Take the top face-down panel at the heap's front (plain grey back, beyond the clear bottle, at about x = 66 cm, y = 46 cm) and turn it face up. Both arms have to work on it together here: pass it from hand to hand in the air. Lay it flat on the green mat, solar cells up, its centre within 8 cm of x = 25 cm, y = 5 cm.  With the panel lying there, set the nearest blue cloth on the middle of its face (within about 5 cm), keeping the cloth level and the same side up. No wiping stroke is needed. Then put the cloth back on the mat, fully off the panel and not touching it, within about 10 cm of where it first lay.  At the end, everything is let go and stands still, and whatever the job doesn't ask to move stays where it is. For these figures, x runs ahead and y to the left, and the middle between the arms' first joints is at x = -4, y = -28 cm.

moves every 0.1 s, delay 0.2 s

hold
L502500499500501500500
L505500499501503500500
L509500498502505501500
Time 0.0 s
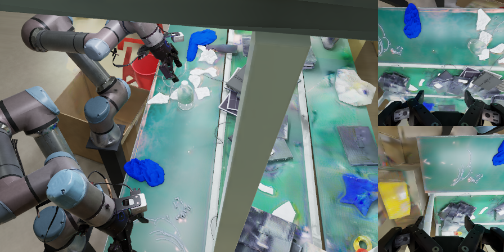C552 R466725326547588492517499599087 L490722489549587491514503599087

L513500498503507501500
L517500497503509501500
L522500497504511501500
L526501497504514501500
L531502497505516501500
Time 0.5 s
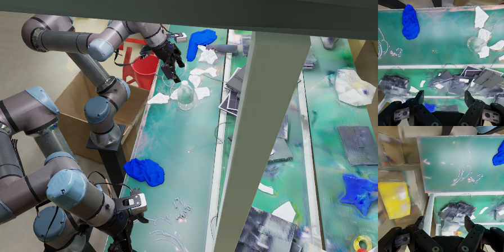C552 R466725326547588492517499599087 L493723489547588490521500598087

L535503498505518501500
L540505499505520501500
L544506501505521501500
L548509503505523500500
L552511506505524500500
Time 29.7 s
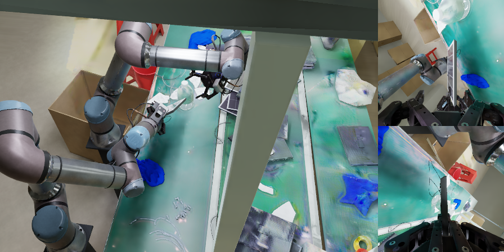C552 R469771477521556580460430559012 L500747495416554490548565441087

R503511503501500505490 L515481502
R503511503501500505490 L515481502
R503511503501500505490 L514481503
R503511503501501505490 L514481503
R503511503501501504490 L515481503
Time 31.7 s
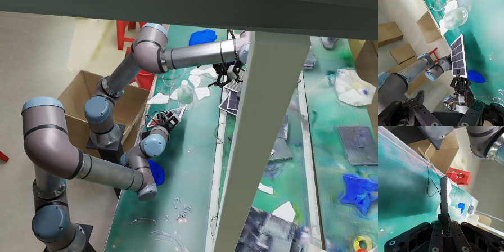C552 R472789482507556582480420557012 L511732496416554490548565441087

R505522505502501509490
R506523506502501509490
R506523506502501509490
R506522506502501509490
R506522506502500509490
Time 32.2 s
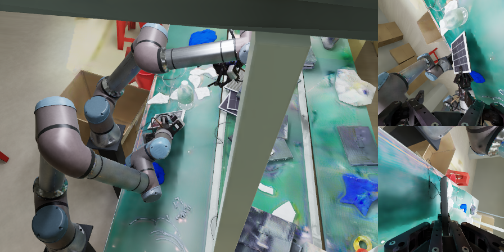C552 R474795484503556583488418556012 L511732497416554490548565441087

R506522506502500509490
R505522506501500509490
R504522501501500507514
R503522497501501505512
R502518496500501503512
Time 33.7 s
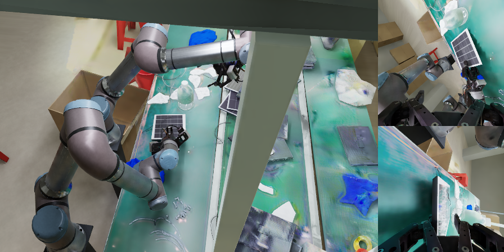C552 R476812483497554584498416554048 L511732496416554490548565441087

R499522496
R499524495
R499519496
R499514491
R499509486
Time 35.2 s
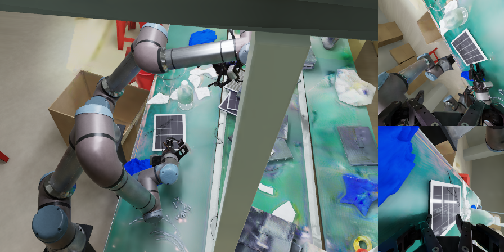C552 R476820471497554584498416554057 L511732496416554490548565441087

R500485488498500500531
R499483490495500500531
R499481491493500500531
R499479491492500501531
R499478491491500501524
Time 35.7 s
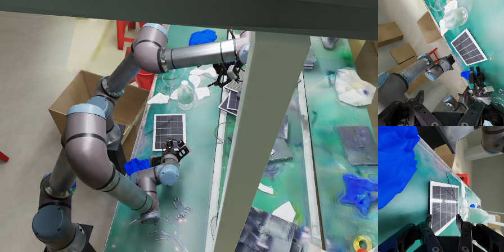C552 R476815467497556583498417556064 L511732496416554490548565441087

R500478491491500500508
R500478492491500500500
R500481493492500500500
R500482493493500500500
R500483494494500500500
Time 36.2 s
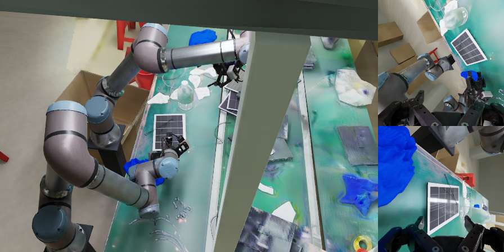C552 R476808465497563577498423563088 L511732496416554490548565441087

R500484494494500500500
R500485495494500500500
R500486495495500500500
R500488496495500500500
R500489496495500500500
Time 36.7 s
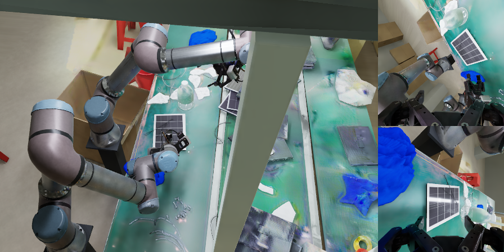C552 R476804463497568573498427568088 L511732496416554490548565441087

R500490496496500500500
R500491497496500500500
R500492497497500500500
R500493497497500500500
R501493498
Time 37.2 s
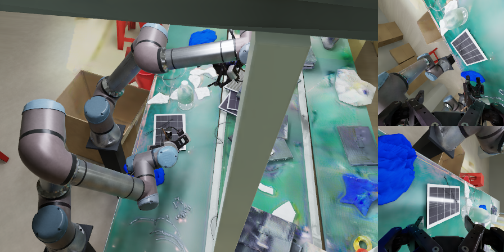C552 R476800462498571570498430571088 L511732496416554490548565441087

R501494498497499500500
R501494498
R500495498
R500496498
R500496499498500499500
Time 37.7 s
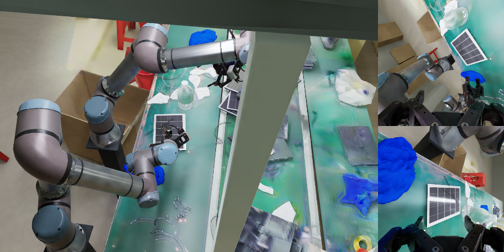C552 R476799461497573568498432573088 L511732496416554490548565441087

R500496499
R500496499
R500496499
R500496499498500500500
R500496498
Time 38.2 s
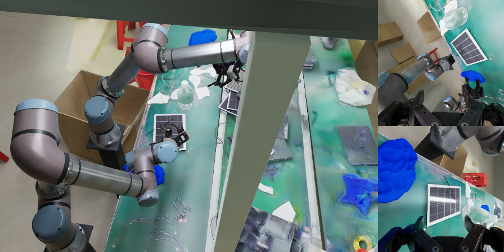C552 R476797461498574567497433574088 L511732496416554490548565441087

R501496498
R501496498
R501497499
R500498499
hold
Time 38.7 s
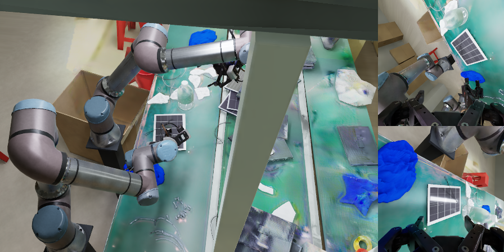C552 R476796460498575566498434575088 L511732496416554490548565441087

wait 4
L500500505500499500500
L499500520500495500500
L496500543500490500500
L490500571500483500500
L481500598500476500500
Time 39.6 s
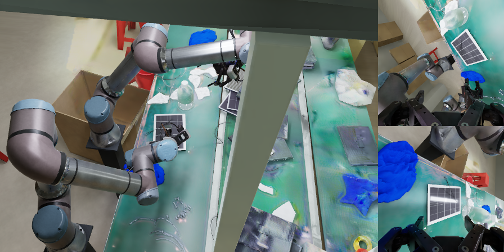C552 R476796460498575566497434575088 L511732499416554489549565442087

L469500621500469500500
L472500600500474500500
L460500611500471500500
L446500618500468500500
L454500595500474500500
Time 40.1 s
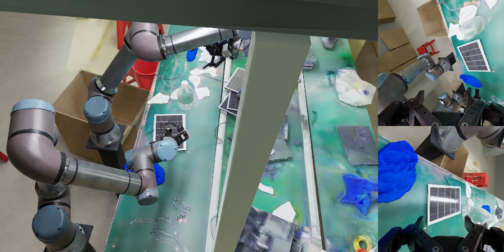C552 R476796460498575566497434575088 L504732528422553468562565456087

L439500604500470500500
L425500607500467500500
L437500585500473500500
L424500588500471500500
L415500584500470500500
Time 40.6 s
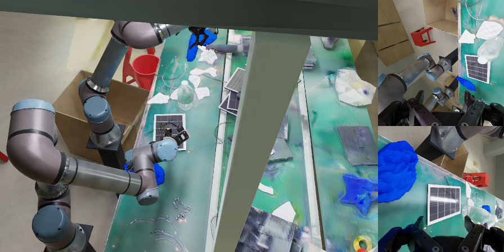C552 R476796460498575566497434575088 L485732559436553445573565478087

L407500582500469500500
L406500574500470500500
L415500560500473500500
L434500543500480500500
L456500527500486500500
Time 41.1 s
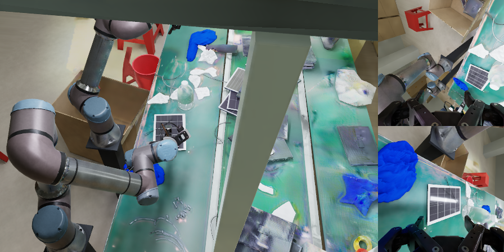C552 R476796460498575566497434575088 L459732582455553428576565500087

L474500515500492500500
L486500508500496500500
L493500504
L497500502
L498500501
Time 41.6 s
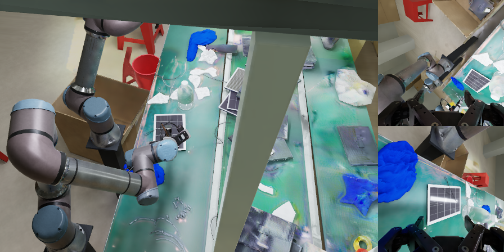C552 R476796460498575566497434575088 L448732589463553424576565509087

hold
R499503501498501501500
R495510501494502505500
R488520502488504510500
R479532502480507516500
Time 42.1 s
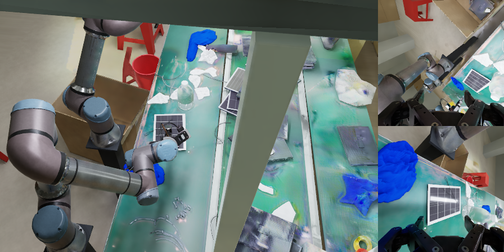C552 R476796460498575566498434575088 L448732589464553424576565509087

R470542500472510521500
R462548496464513524500
R455550491458515524500
R451547486452516521500
R451541481449516516500
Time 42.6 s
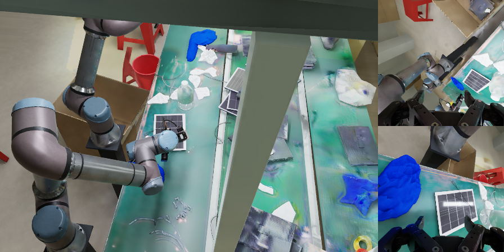C552 R468808460487589544516458589088 L448732589464553424576565509087

R453533477447515511500
R458523475448513505500
R465514475451510500500
R472506477457508496500
R480501481465505494500
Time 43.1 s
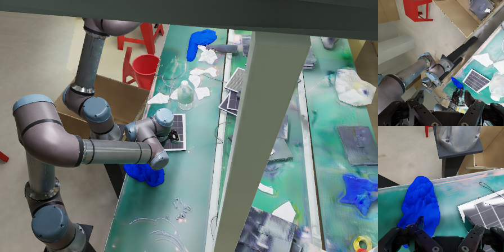C552 R455819454478598496534511593088 L448732589463553424576565509087

R487498486474503494500
R492498492483502495500
R496498495490501497500
R498499498495500498500
hold
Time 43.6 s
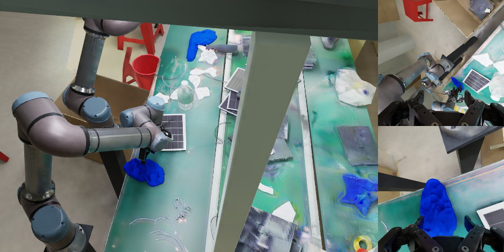C552 R450819449483593468539536585088 L448732589463553424576565509087

hold
hold
hold
hold
hold
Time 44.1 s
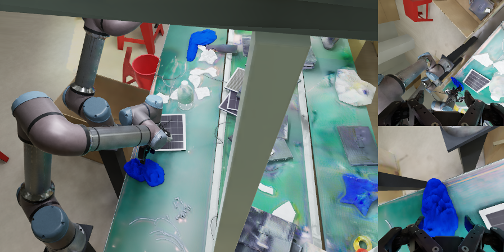C552 R450819449485593466539538584088 L448732589463553424576565509087

hold
R500501500
R500502499
R500503499
R499503498
R499504498
R499504498
R499505498
R499505498
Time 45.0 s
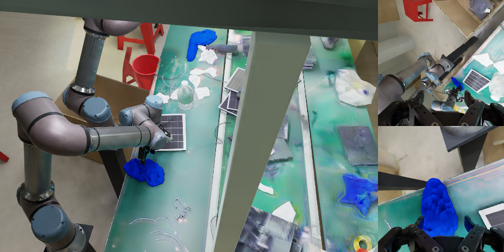C552 R450819448485593466539537584088 L448732589463553424576565509087

R498505498
R498505498
R498505498
R499505498
R499505498
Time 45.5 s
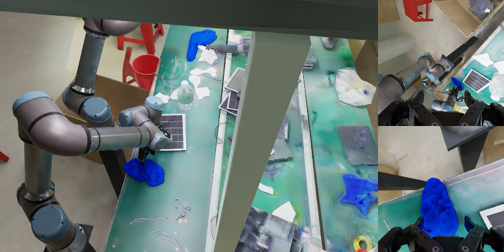C552 R449821448485593466539537584088 L448732589463553424576565509087

R499504498
R499504498
R499504498
R499505498
R499505498
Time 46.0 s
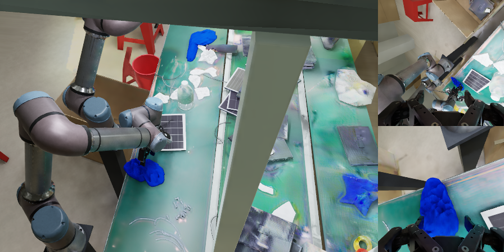C552 R449822448485593466539537584088 L448732589463553424576565509087

R499505498
R499505498
R499505498
R499505498
R499505498
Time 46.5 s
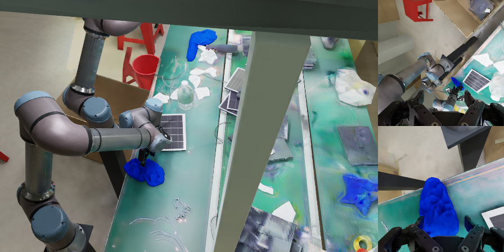C552 R449823448485593466539537584088 L448732589463553424576565509087

R499505498
R499504498
R499504498
R499504497
R499504497
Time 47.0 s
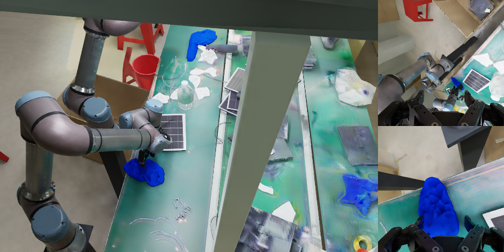C552 R449824447485593466539537584088 L448732589463553424576565509087

R499505498
R499505498
R499505499
R499504499
R499504499
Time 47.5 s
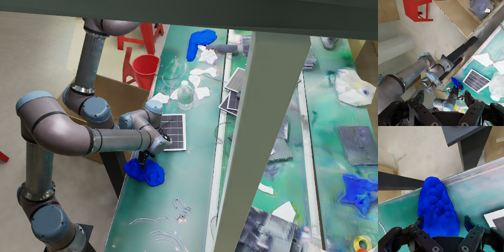C552 R449825447485593466539537584088 L448732589463553424576565509087

R499504499
R499504499
R499504499
R499504499
R499504499
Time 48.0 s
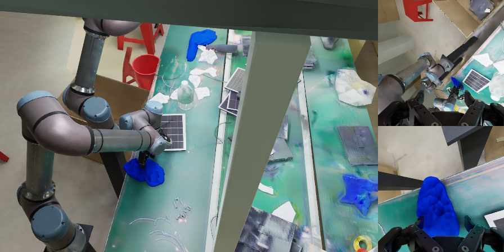C552 R449826447485593466539537584088 L448732589463553424576565509087

R499505499
R499504499
R499504499
R499504499
R499505499
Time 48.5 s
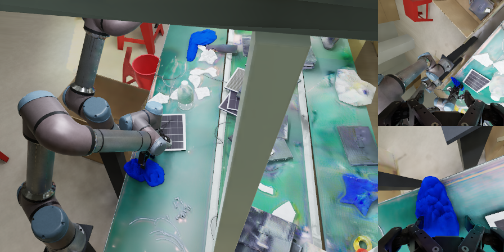C552 R449827447485593466539537584088 L448732589463553424576565509087

R499504499
R499504499
R499504499
R500505499
R500500500
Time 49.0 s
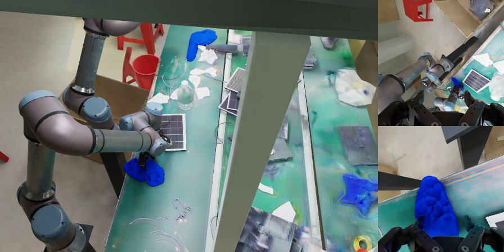C552 R449828447485593466539537584088 L448732589463553424576565509087

hold
R499499500
R499498499
R499497499
R500496500
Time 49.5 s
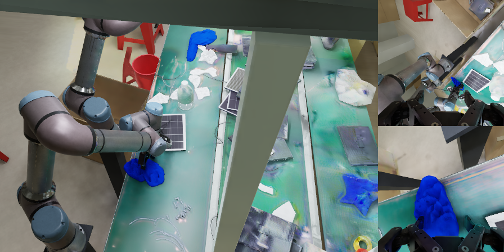C552 R449828447485593466539537584088 L448732589463553424576565509087

R500497500
R500496498500500500483
R498496495500501500483
R497496493500501500483
R496498493
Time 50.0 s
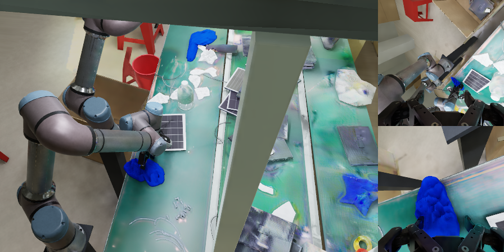C552 R449827447484593466539537584088 L448732589463553424576565509087

R496499492500500500474
R496499492500500500485
R496498492500500500485
R496498493500500500485
R496498493500500500476
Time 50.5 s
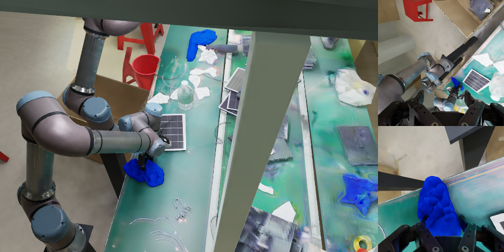C552 R448827445484593466540537584064 L448732589463553424576565509087

R497498493500500500485
R497498494500500500485
R497499494500500500485
R497499495500500500491
R497499495
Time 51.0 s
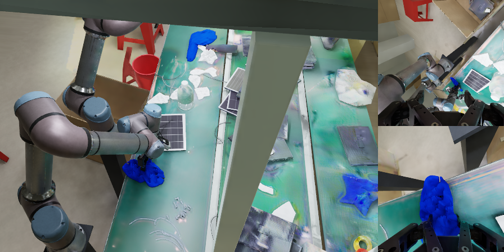C552 R447826443484593466539537584040 L448732589463553424576565509087

R498499496
R498499496500500500485
R498499496499500500485
R498498496499500500485
R498498496
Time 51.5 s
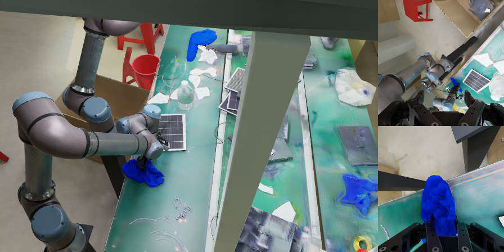C552 R447826442484593467539537584040 L448732589463553424576565509087

R497498495500500500489
R497498495500500500490
R497498495500500500491
R498499496
R498500497
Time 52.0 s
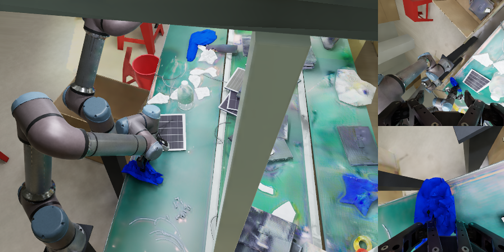C552 R446826441484593466539537584035 L448732589463553424576565509087

R499501497
R499501498
hold
hold
hold
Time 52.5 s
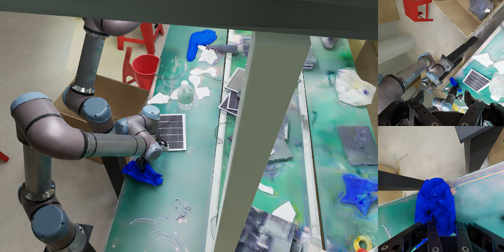C552 R446826440484593466539537584034 L448732589463553424576565509087

hold
hold
hold
R500502499
R500502499
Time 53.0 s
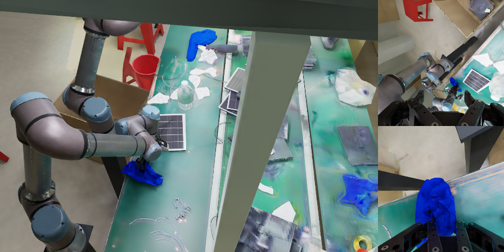C552 R446826440484593466539537584034 L448732589463553424576565509087

R500502499
hold
hold
hold
R500500500
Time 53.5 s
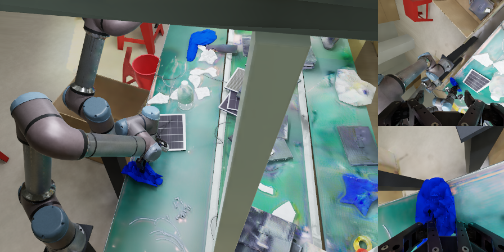C552 R446826440484593466539537584034 L448732589463553424576565509087

hold
R500499500
R500498501
R500497501
R500498501
R501498502
R501498502
R501499502
R501499502
hold
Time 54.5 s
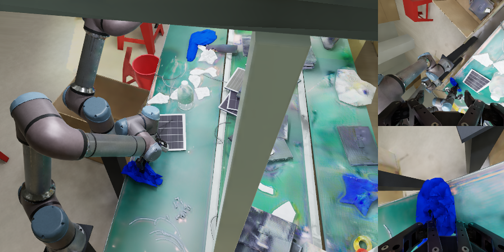C552 R446826440484593466539538584034 L448732589463553424576565509087

hold
hold
R500487500
R499473499
R499460499
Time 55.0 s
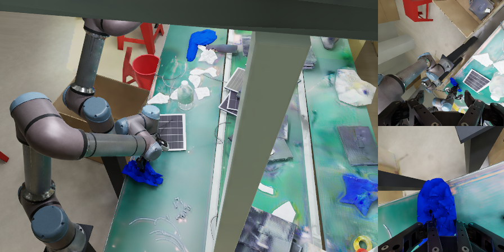C552 R446825440484593466539537584034 L448732589463553424576565509087

R499451499
R500446499
R500444499
R500457499
R500470499
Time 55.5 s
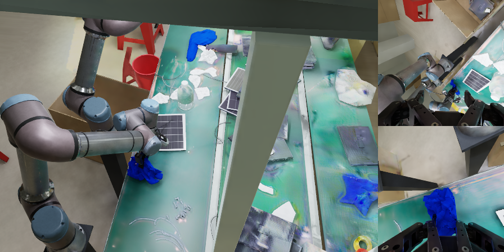C552 R446812440484593466539537584034 L448732589463553424576565509087

R500483499
R500491499
R500496499
R500498500500500500467
hold
